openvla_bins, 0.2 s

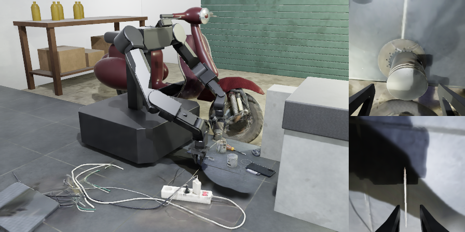R 133 253 1706, -1 95 32, 90 15 -40, 24. L 293 84 2091, -2 94 35, -90 -16 40, 79. Base. Camera 879, 0 -94 -34

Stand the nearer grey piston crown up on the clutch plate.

122 105 118 130 127 130 65 127 103 121 129 126 129 204 128 128 128
